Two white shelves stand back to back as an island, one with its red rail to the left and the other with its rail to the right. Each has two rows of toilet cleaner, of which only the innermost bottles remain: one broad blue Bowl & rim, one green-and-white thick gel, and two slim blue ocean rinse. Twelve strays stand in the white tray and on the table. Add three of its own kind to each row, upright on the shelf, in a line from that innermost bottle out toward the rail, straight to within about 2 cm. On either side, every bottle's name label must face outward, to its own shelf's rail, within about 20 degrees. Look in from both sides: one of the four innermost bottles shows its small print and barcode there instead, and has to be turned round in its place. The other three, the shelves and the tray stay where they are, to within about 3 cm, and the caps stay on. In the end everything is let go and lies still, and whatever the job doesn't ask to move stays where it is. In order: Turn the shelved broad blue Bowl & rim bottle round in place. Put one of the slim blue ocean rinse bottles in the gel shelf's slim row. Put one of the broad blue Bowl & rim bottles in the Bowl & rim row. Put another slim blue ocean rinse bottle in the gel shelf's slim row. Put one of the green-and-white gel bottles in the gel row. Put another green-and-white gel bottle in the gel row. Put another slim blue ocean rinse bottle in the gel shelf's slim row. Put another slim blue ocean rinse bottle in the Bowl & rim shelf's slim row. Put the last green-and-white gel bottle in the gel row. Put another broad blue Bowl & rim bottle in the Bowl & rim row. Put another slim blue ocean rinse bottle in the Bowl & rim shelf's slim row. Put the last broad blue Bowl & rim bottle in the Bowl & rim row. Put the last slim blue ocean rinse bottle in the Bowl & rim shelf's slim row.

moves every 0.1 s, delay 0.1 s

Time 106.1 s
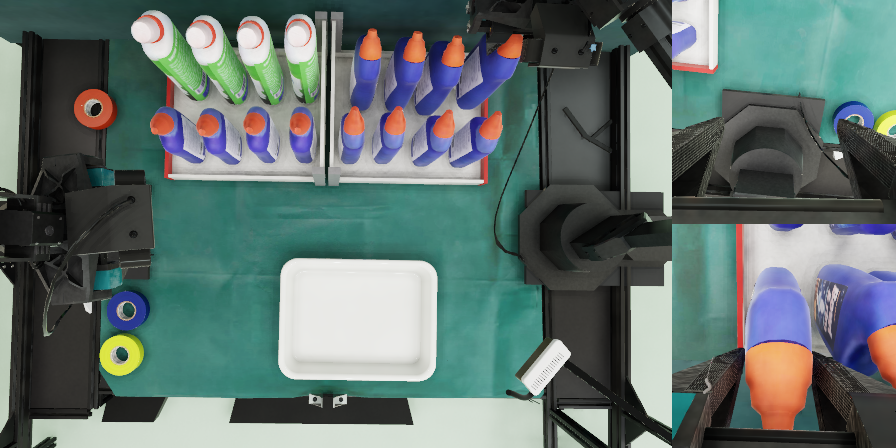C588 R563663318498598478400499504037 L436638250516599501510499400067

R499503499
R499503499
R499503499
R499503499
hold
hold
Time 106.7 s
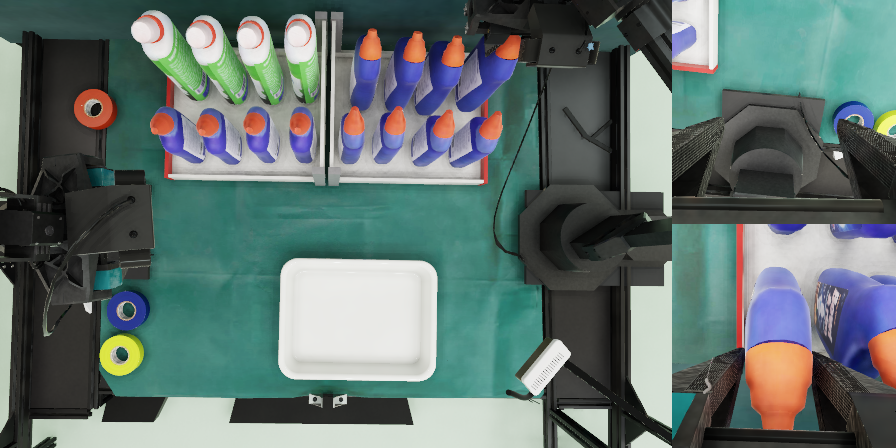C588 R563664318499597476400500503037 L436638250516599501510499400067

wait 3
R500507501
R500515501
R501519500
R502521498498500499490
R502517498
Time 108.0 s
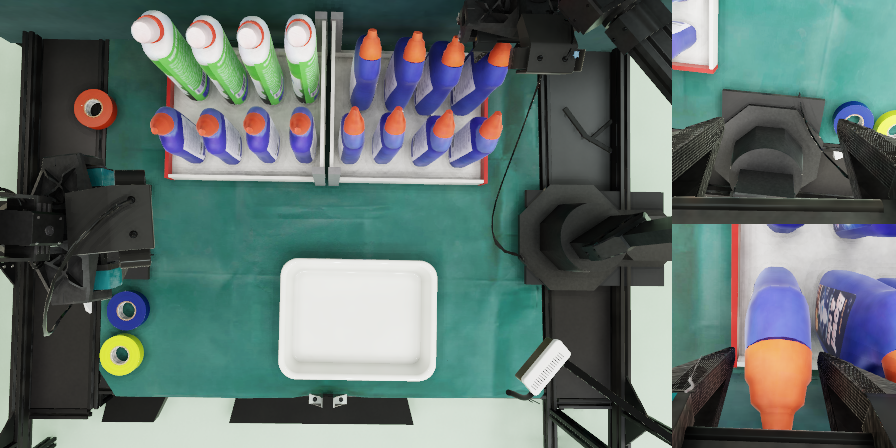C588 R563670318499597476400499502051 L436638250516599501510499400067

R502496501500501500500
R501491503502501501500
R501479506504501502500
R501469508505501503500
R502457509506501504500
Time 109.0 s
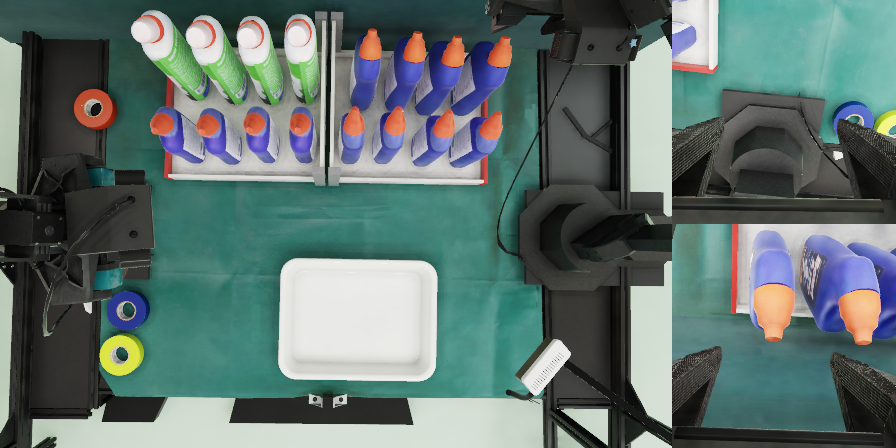C588 R562643316494600497400494496066 L436638250516599501510499400067

R498486428509486493500
R500494423507485494500
R502500422505483497500
R502502422503481500500
R502503424500480503500
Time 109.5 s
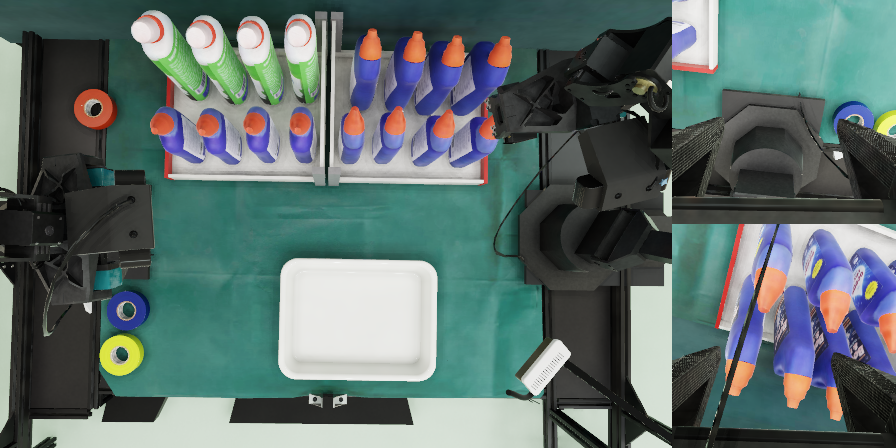C588 R560636284497600507404499473066 L436638250516599501510499400067

R501504425498479506500
R501505435496481507500
R500507445496484506500
R499508464497490503500
R498509476497493501500
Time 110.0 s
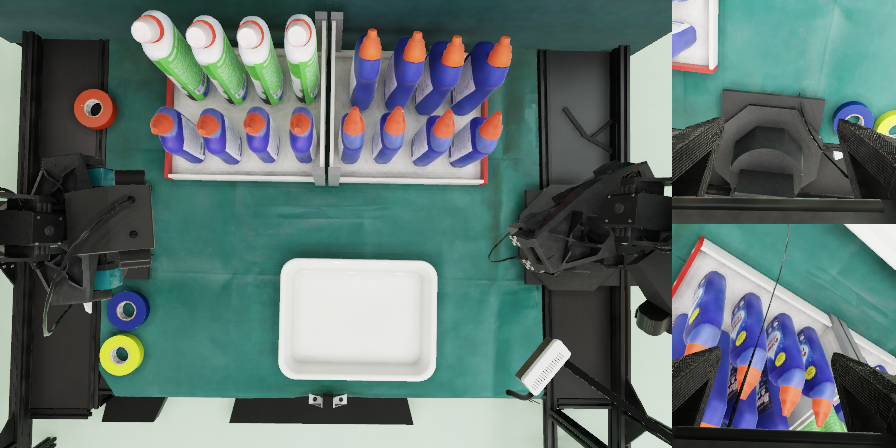C588 R561634254483599501417487446066 L436638250516599501510499400067

R498509489498497499500
R497509497
R497510500
R497510501500501497500
R497510501500501497500
R498510501500501497500
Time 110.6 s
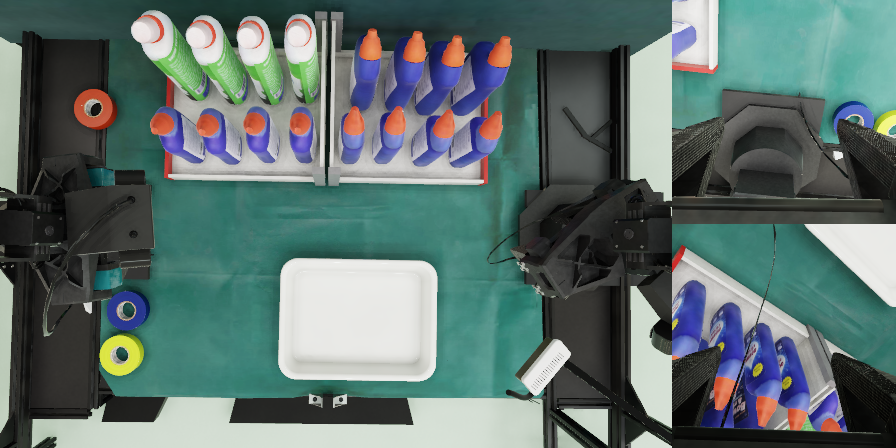C588 R561635250481598498420484442066 L436638250516599501510499400067

R497508501
R499504500
R499503501
hold
hold
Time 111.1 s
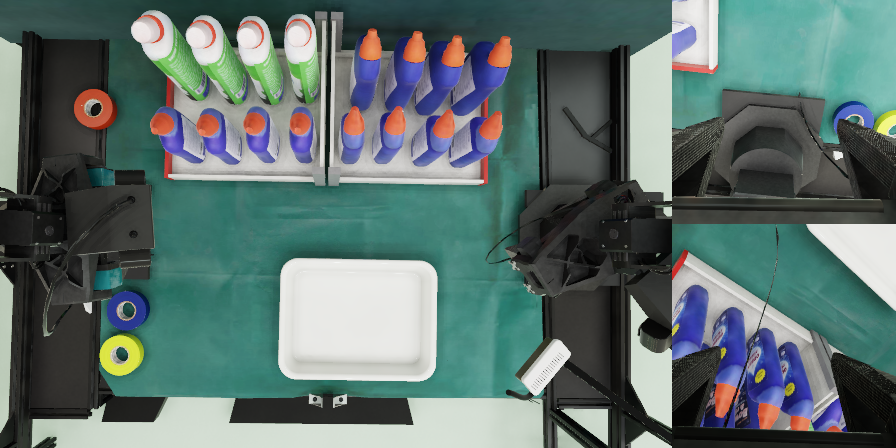C588 R561636250483599498420485442066 L436638250516599501510499400067

hold
hold
hold
hold
hold
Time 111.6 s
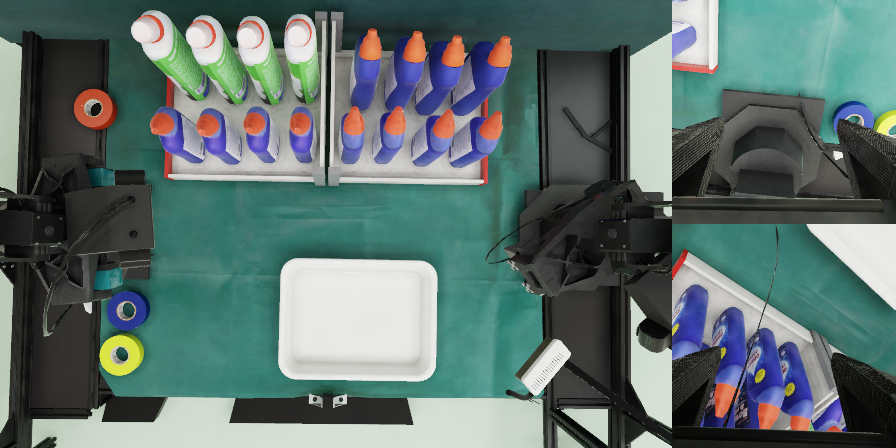C588 R561637250483599498420485442066 L436638250516599501510499400067

hold
hold
hold
hold
hold
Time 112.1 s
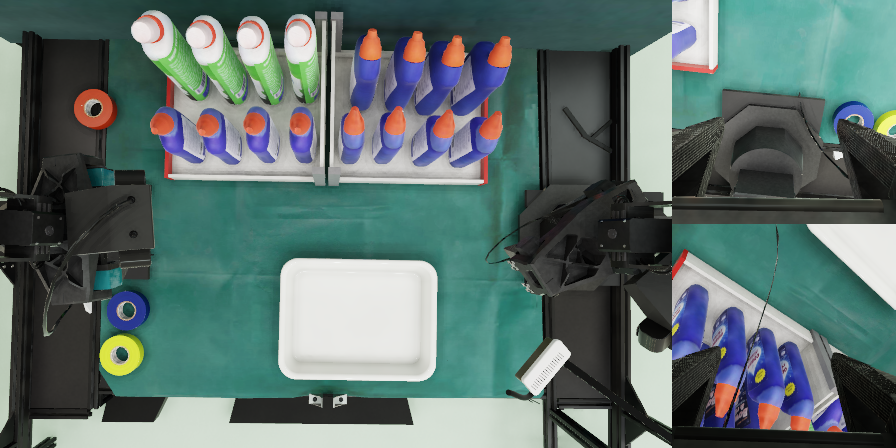C588 R561637250483599498420485442066 L436638250516599501510499400067

hold
hold
hold
hold
hold
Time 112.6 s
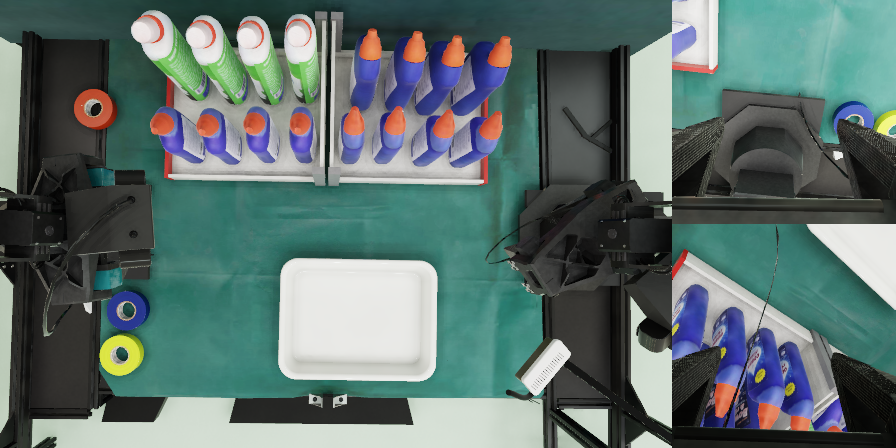C588 R561637250483599498420485442066 L436638250516599501510499400067

done
